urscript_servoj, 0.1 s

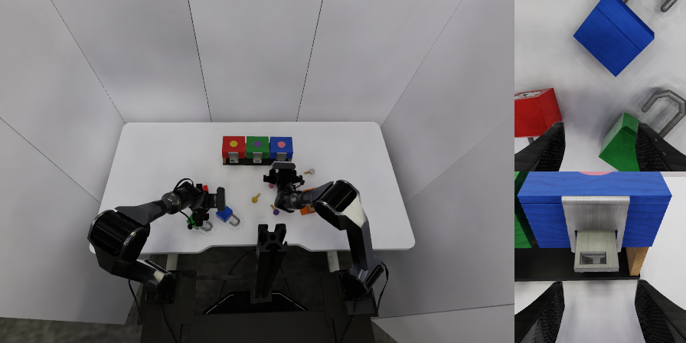R joints 40 123 -53 62 -48 -28, 418 -93 64, 88 -2 -48, -2 -100 0, 53. L joints -29 86 -36 11 31 49, 245 196 70, 21 -2 -98, -98 -5 -21, 52. Camera -140 27 1003, 50 -2 -86, -1 -100 2
servoj([0.7016, 2.1420, -0.9168, 1.0780, -0.8313, -0.4834]) # right
rq_move(121) # right
servoj([-0.5085, 1.5074, -0.6365, 0.1939, 0.5332, 0.8577]) # left
rq_move(122) # left

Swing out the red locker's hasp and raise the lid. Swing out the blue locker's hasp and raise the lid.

rq_move(123) # right
servoj([-0.4277, 1.5071, -0.6097, -0.0865, 0.1945, 0.8492]) # left
rq_move(123) # left
